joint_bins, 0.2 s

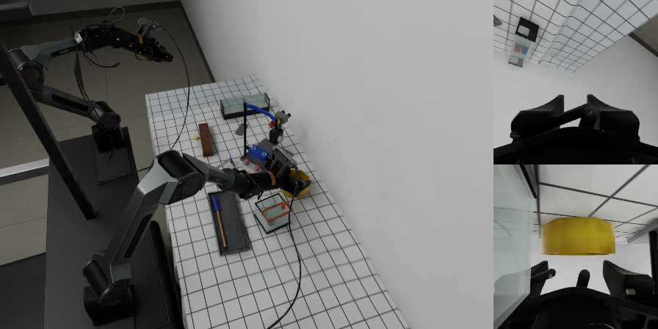R joints 25 129 -77 12 -26 -10, 552 -62 60, 87 30 -40, -33 95 0, 79. L joints 21 48 -42 4 36 -16, 236 423 254, 66 40 -63, -56 82 -7, 27. Camera 199 -694 836, 20 67 -72, 96 -28 0

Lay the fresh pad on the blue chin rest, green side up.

129 124 131 130 129 126 206 123 138 121 128 130 121 76
